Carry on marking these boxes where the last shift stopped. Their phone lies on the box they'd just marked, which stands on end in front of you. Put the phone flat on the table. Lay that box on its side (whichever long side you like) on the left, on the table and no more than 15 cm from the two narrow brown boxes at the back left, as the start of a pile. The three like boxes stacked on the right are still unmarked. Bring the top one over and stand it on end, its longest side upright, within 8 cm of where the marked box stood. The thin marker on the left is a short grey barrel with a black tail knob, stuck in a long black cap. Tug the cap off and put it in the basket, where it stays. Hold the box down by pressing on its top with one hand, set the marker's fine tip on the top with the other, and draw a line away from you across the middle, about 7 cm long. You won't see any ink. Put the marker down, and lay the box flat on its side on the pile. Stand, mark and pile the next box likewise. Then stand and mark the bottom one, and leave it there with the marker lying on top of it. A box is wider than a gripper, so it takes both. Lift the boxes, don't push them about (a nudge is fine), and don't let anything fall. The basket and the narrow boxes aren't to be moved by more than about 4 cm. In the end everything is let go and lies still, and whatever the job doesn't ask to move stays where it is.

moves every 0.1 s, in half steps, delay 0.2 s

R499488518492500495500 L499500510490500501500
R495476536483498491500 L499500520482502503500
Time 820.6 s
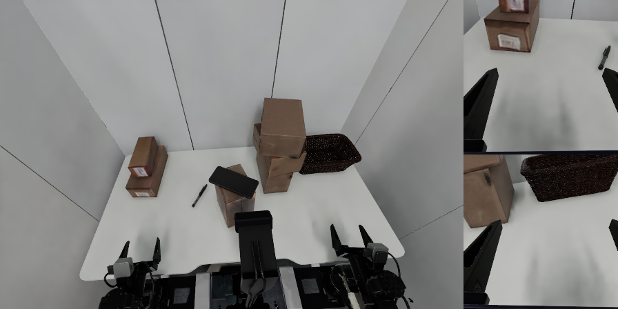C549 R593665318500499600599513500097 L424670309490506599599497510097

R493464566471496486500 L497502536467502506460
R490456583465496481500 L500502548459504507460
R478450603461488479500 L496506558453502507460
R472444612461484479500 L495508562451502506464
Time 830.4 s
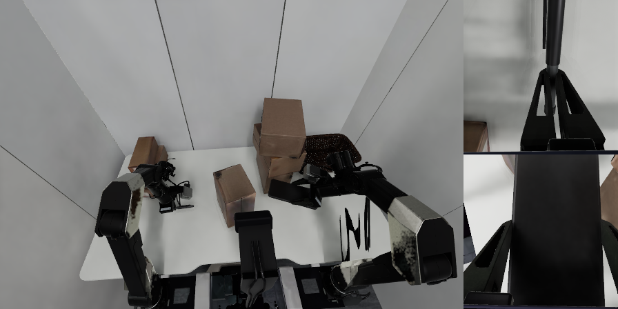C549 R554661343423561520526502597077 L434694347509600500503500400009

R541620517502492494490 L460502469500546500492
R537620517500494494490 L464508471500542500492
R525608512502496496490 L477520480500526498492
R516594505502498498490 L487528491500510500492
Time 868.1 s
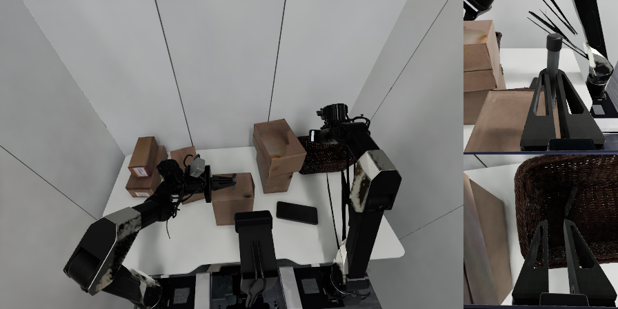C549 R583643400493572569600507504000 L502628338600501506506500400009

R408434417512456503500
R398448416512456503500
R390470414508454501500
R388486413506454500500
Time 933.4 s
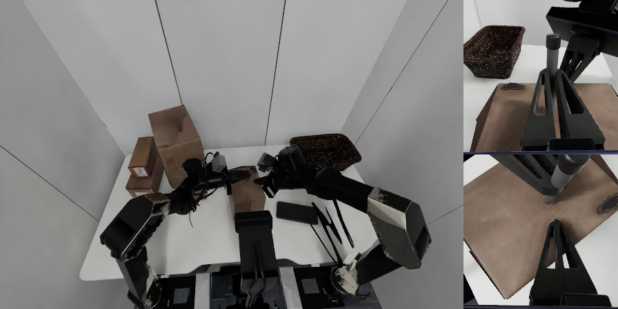C549 R518648350431561538548500588000 L515638354598501519519499402009

R509538487487500489500 L496508528
R509538487487500489500 L497506520
R509538487487500489500 L497506516
R509538487487500489500 L495506512
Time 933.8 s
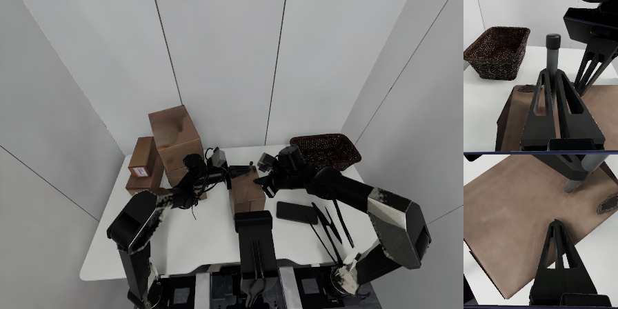C549 R518648351431562538548500588000 L515638358598500519519499402008

R509538487487500489500 L495506512
R509540487487498489500 L495506512
R509538487487498489500 L497506510
R509540487487500489500 L497506510
R509538487487500489500 L497506510
R507524488492500493500 L496492504500496500492
R503508492496498496500 L496476498502496498492
R500490494500498500500 L498454498502496500492
R500474496502500502500 L500432496502496502492
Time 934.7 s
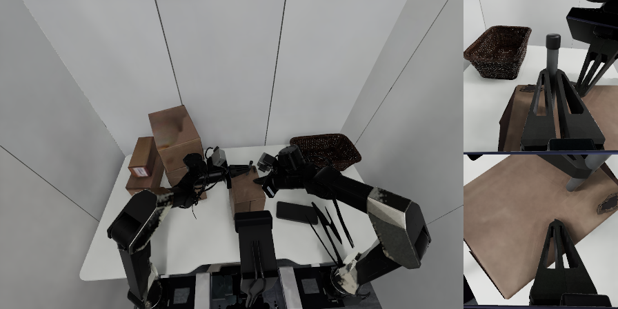C549 R518647350431562538548500588000 L515638358598501521521498402008

R502468498 L499434492501492510492
R504466500 L495440486499488516492
R512468499502500502500 L494454475494486522492
R516470497502502504500 L494462471494484524492
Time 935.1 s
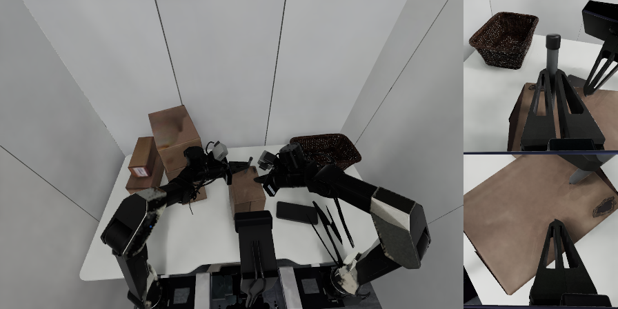C549 R519643350431562538548500588000 L514636360595515527529492405008

R529472492506508506540 L494464469494484526492
R539472489507512509540 L494466469492484527492
R556476480509516511540 L494468467492482529492
R564482477513520515540 L496470468492482531492
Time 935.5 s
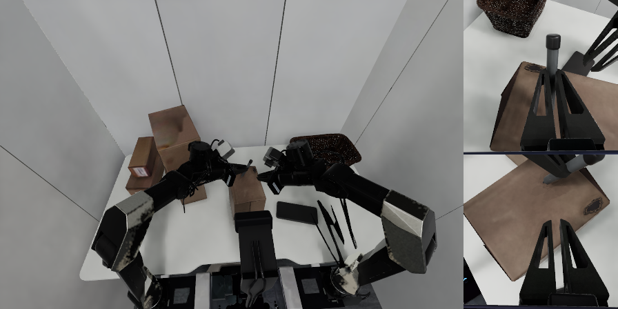C549 R523638348430558542551499586030 L512637356584541536544490411008

R570484471515522517540 L496474468492482531492
R570486469513524517538 L498480472490482529492
R570486469513524515521 L500490474490482529492
R569484469515522515508 L500494476492482527492
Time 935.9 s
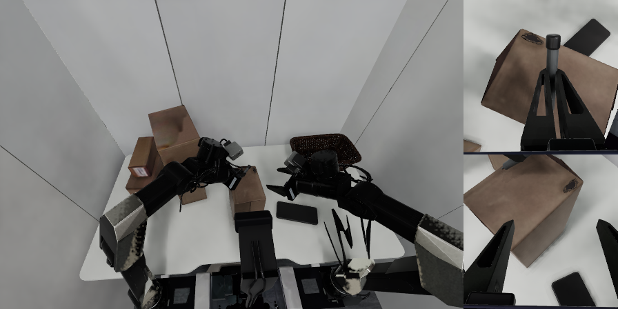C549 R536634344432545557563498577089 L509638350563566541559494419008

R560486474513518515500 L513504491497490516492
R552490478511516515500 L526512506502496506492
R543494483509514511500 L523512514
R535498485507512509500 L519504511
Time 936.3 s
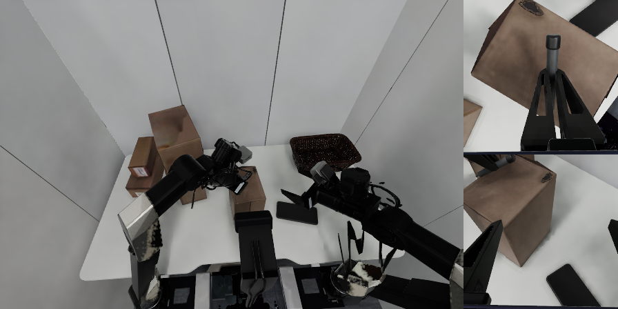C549 R548630338436531570574499568096 L510643348546578542567501426008

R527496488506510506500 L512492505504500494492
R523498490504508506500 L506490500
R512500495502504504500 L506490500
R506502498 L506490500
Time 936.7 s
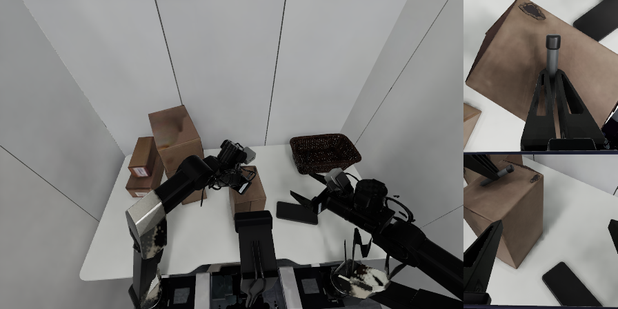C549 R553630336439526575577500563096 L511644349546578543567501426008

L508490501
L506490500
L506490498
L504492498
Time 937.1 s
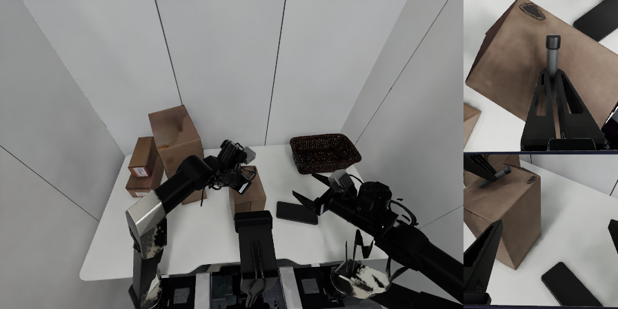C549 R553630336439525575578500563096 L511644349546578543567501426008

L502492500
L500492500
L500494500
L500494500
L500494500
hold
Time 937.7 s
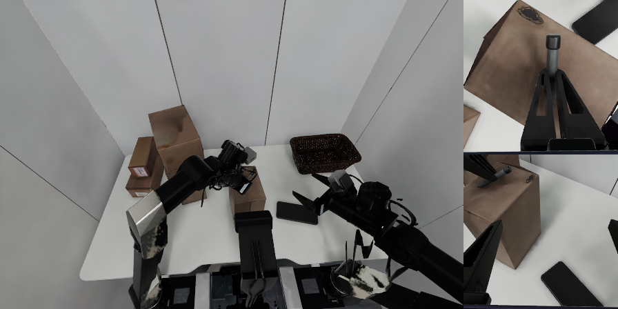C549 R554630336440526575578500563096 L512643349547577543567501426009

hold
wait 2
L500504500
L500508500
L498510500500500500517
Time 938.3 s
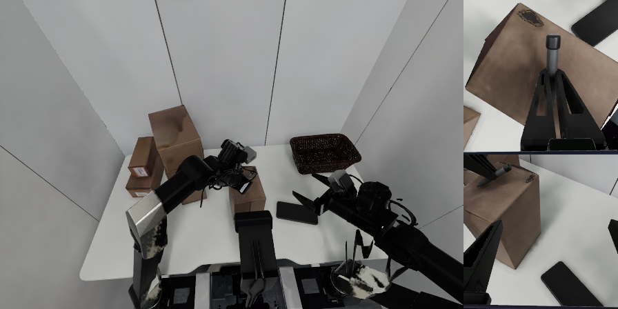C549 R554630336440526575578500563096 L512643350547577543567501426009

L498504498500500500517
L498504498498500502513
hold
hold
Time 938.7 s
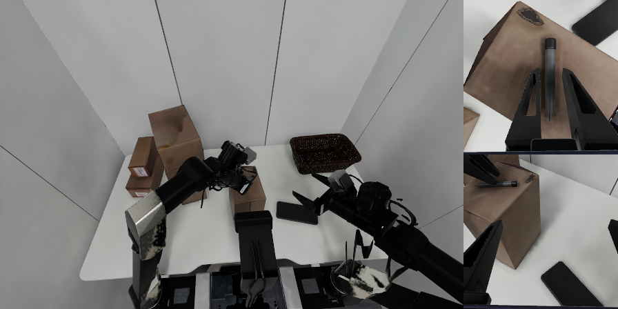C549 R554630336440526575578500563096 L512644349547577543567501426024

hold
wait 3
L479476486
L460450471502498498500
L429432463511490491500
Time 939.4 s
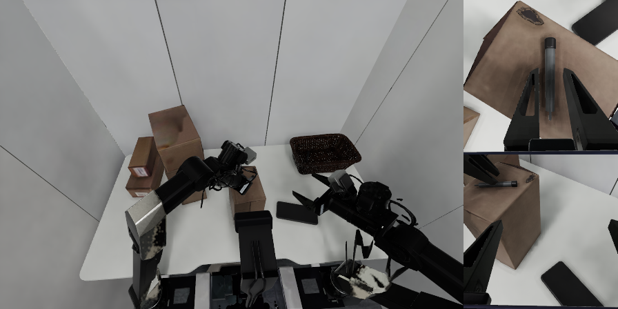C549 R554630336440526575578500563096 L511644348546578542567501426024

L401426458517482487500
L377444449521478486540
L370458448523474482540
L362470442526474480540
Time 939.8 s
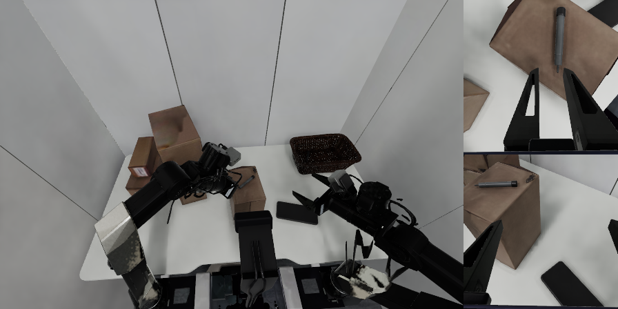C549 R554630336440526575578500563096 L492632340546569556576502435048

L360468439530474480538
L370472438528476480526
L384476439528478478510
L413484451521484484500
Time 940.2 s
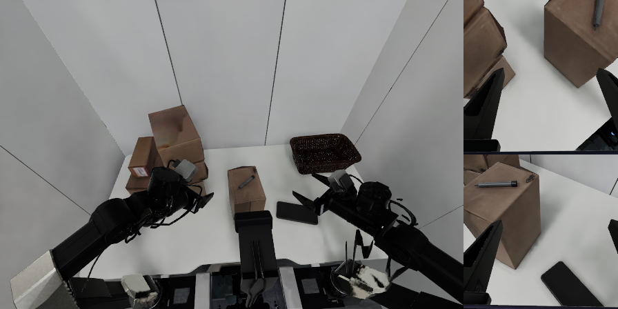C549 R554630336440526575578500563096 L470628331543555572585503447095

L439490461515490487500
L469494482509494493500
L486498493
hold
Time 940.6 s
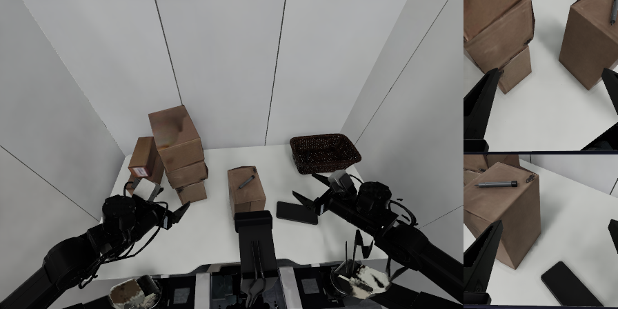C549 R554630336440526575578500563096 L458626324541543581589500455095

hold
hold
hold
hold
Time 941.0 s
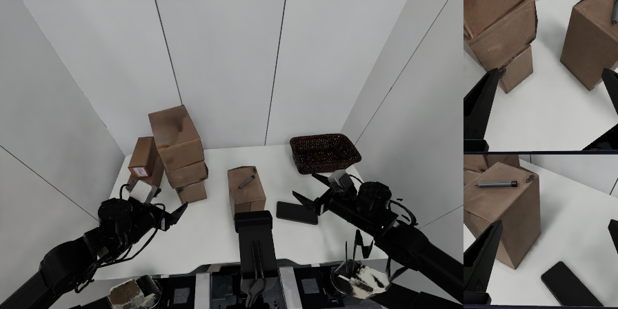C549 R554630336440526575578500563096 L457626324541542581589500455095

hold
hold
hold
hold
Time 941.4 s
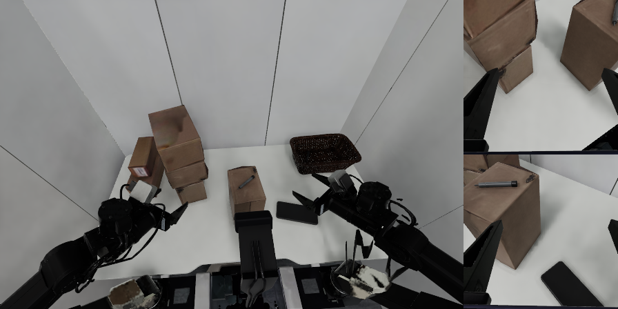C549 R554630336440526575578500563096 L457626324541542581589500455095

hold
hold
hold
hold
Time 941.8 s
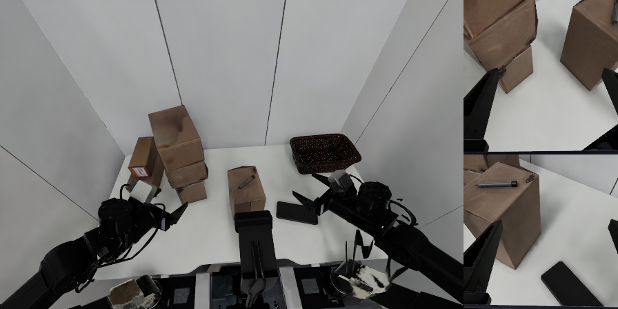C549 R554630336440526575578500563096 L457626324541542581589500455095

hold
hold
hold
hold
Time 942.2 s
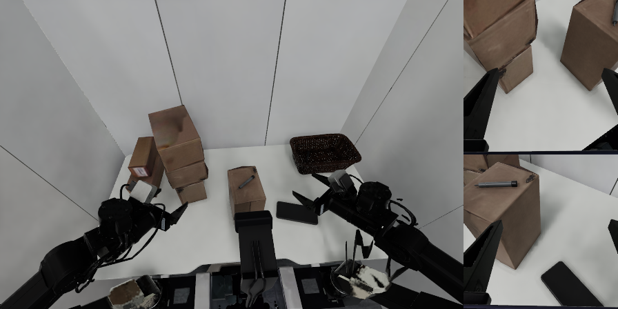C549 R554630336440526575578500563096 L457626324541542581589500455095

done
